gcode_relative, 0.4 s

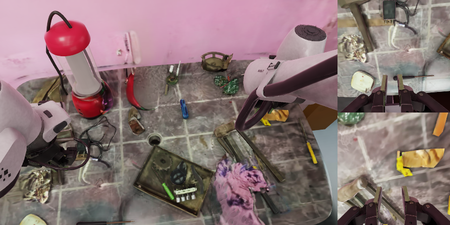R 525 -410 99, 1 0 -100, -15 -99 0, 39. L 360 215 196, 1 0 -100, -3 -100 0, 22. Camera 110 -43 850, 50 -5 -86, -11 -99 0

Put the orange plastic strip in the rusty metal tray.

T1 G91 G1 X34.3 Y-47.7 Z-0.2 A-0.1 B0.0 C-4.5 S38.8
T2 G91 G1 X0.0 Y0.0 Z0.0 A0.0 B0.0 C0.0 S21.4
